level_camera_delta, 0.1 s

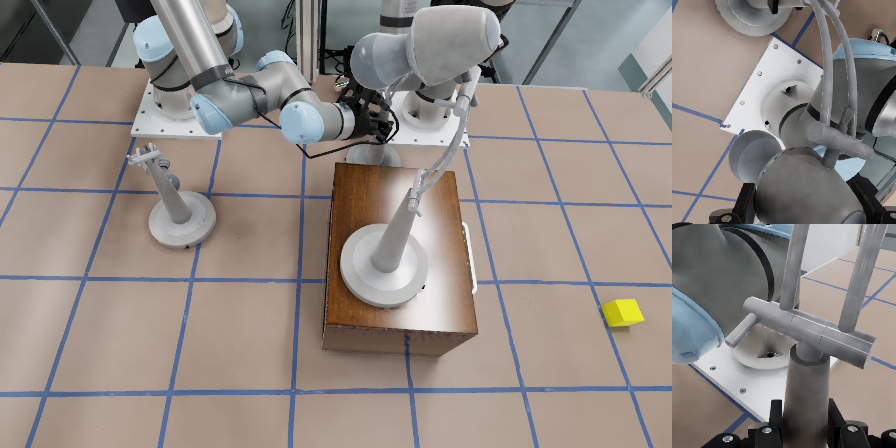R 163 654 674, 65 50 57, 65 0 -76, 30. L 288 439 680, 13 87 48, -56 -34 76, 67. Camera 825, 6 87 50, 100 -7 0

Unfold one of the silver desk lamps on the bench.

R500500500500500500470 L484486499499498491461
